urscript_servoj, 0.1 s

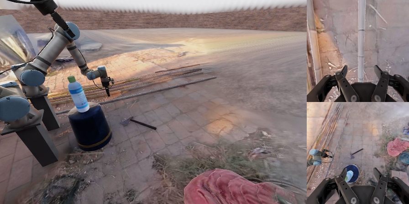R joints -72 -54 -111 -79 84 15, 368 -250 790, 48 2 -88, 4 -100 -1, 88. L joints -67 -142 -113 -12 89 33, 561 287 158, 7 -1 -100, -17 -98 0, 87. Camera 353 -1073 848, 43 74 -52, 86 -50 0
servoj([-1.2570, -0.9351, -1.9338, -1.3833, 1.4624, 0.2538]) # right
rq_move(0) # right
servoj([-1.1780, -2.4715, -1.9729, -0.2168, 1.5583, 0.5707]) # left
rq_move(2) # left

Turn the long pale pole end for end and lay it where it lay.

servoj([-1.2044, -2.5235, -1.8308, -0.3086, 1.5600, 0.5444]) # left
rq_move(1) # left
